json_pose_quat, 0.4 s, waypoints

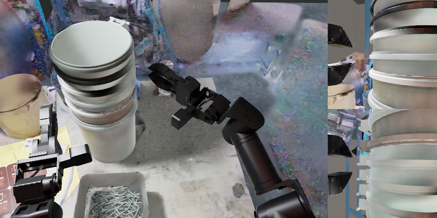R 708 1 368, 66 75 0, 0 0 100, 29. L 530 304 367, 98 22 0, 0 0 -100, 31. Camera 3 -5 975, 66 -3 -75, -2 -100 2
{"right": {"position": [0.708, 0.001, 0.368], "rotation": [0.251, 0.251, 0.660, 0.662], "gripper": 0.029}, "left": {"position": [0.530, 0.304, 0.367], "rotation": [0.552, -0.552, 0.440, -0.444], "gripper": 0.031}}

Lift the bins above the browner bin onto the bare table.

{"right": {"position": [0.736, 0.067, 0.365], "rotation": [0.250, 0.252, 0.660, 0.662]}, "left": {"position": [0.605, 0.290, 0.367], "rotation": [0.553, -0.551, 0.441, -0.443], "gripper": 0.029}}
